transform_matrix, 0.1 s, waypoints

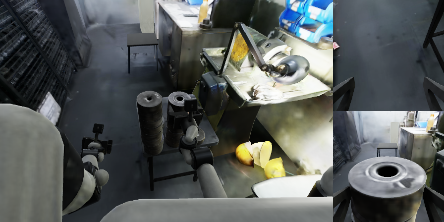R 567 -35 267, 98 17 -1, 17 -98 0, 89. L 577 361 0, 75 10 -66, -2 -98 -18, 89. Base. Camera 64 58 724, 72 -5 -69, -3 -100 4
right matrix: 0.007 0.175 0.985 0.567 0.003 -0.985 0.175 -0.035 1.000 0.002 -0.007 0.267; gripper: 0.089
left matrix: 0.664 -0.021 0.747 0.577 -0.148 -0.983 0.104 0.361 0.733 -0.180 -0.656 0.000; gripper: 0.089
base: 0.000 0.000 0.000

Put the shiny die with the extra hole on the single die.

right matrix: 0.000 0.174 0.985 0.549 0.002 -0.985 0.174 -0.038 1.000 0.002 0.000 0.267; gripper: 0.072
left matrix: 0.660 -0.018 0.751 0.577 -0.148 -0.983 0.107 0.360 0.736 -0.182 -0.652 -0.001
base: 0.000 0.000 0.001
